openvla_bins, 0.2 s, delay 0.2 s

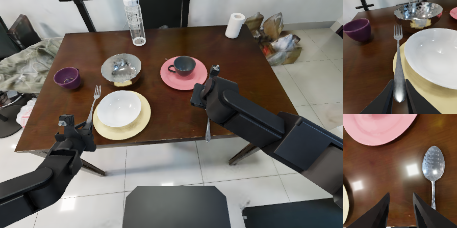R 100 -43 562, -18 11 98, 95 28 14, 35. L -289 37 527, -4 -58 81, 99 6 9, 18. Base. Camera 548, 0 -50 -87

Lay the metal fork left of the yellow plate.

137 128 127 129 136 122 92 116 135 136 123 131 119 0 128 128 128
